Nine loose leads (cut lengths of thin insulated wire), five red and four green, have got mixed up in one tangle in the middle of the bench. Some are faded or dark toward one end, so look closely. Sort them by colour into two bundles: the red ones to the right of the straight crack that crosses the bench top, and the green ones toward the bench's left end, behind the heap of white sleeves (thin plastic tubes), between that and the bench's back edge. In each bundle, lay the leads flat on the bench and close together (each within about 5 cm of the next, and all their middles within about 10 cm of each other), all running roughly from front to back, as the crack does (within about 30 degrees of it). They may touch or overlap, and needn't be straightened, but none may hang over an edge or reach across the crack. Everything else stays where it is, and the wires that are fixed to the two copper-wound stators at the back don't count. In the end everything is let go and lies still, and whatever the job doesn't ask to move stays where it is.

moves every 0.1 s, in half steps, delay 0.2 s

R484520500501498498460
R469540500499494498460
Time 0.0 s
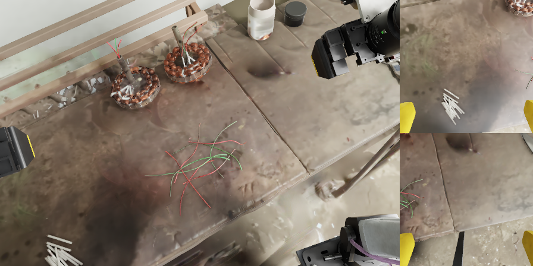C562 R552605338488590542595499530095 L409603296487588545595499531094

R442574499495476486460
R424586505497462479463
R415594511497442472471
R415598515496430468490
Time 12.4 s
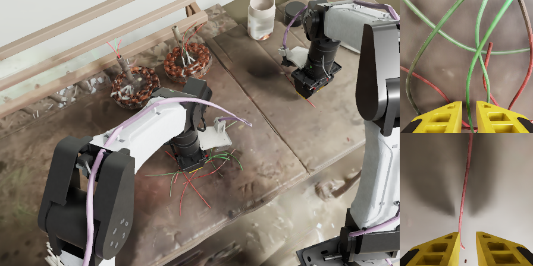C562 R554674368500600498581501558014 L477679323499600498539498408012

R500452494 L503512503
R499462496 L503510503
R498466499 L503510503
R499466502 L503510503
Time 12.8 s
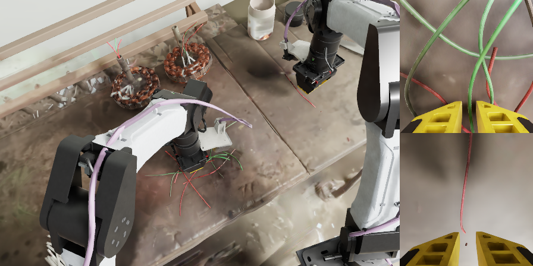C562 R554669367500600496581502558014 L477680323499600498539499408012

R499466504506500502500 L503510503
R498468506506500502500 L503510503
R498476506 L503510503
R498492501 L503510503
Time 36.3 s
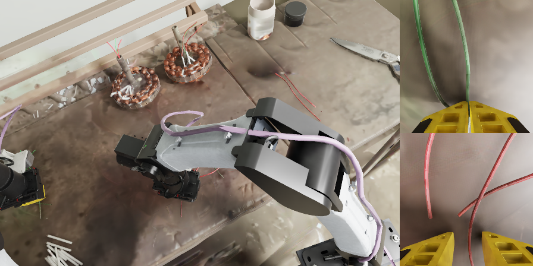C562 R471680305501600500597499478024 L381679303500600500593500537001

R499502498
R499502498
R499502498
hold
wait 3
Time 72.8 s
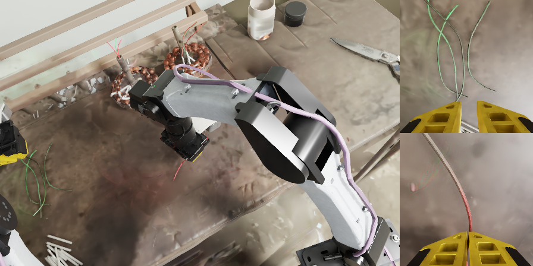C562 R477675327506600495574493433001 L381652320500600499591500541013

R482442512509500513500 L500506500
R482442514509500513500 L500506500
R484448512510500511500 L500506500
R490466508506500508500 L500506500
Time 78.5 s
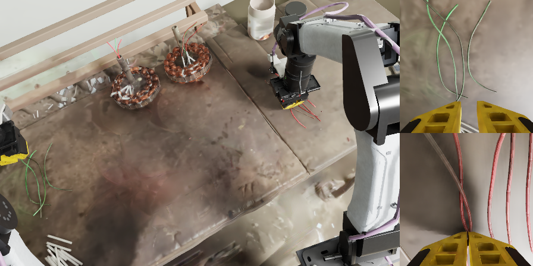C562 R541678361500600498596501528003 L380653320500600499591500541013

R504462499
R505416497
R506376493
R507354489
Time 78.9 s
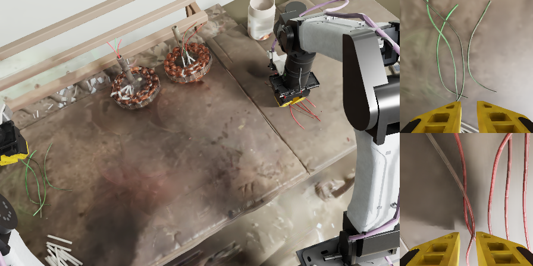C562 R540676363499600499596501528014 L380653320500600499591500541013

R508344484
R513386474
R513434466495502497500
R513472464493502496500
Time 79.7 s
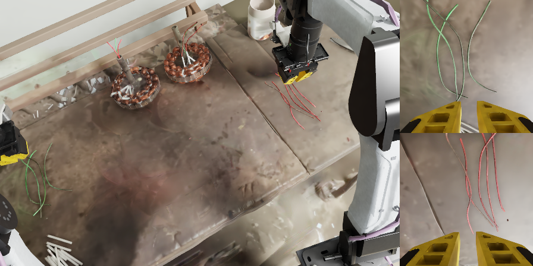C562 R540655364499600498596501528014 L380653320500600499591500541013

R504484491
R503490497
hold
R502504501
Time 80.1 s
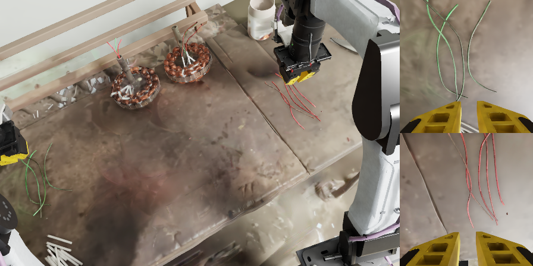C562 R540652362499600499596501528014 L380653320500600499591500541013

R502504501
R502504501
hold
hold
hold
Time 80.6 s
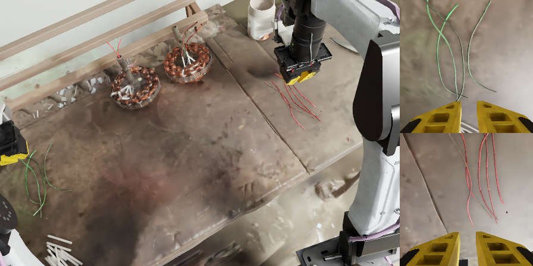C562 R541652362499600498596501528014 L380653320500600499591500541013

hold
hold
hold
hold
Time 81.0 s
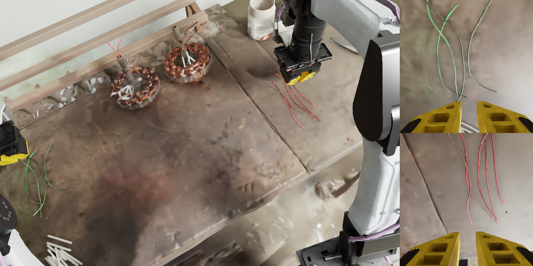C562 R541652362499600498596501528014 L380653320500600499591500541013

hold
hold
hold
hold
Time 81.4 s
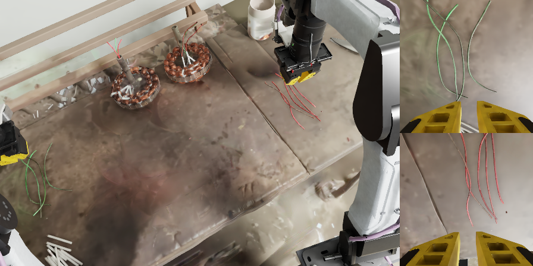C562 R541652362499600498596501528014 L380653320500600499591500541013

hold
hold
hold
hold
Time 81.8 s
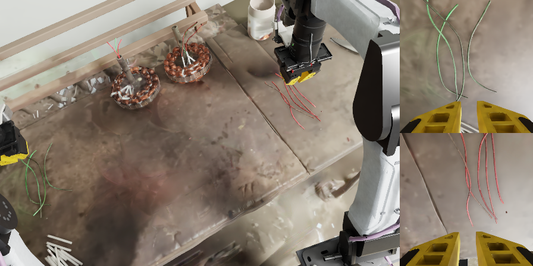C562 R541652362499600498596501528014 L380653320500600499591500541013

done
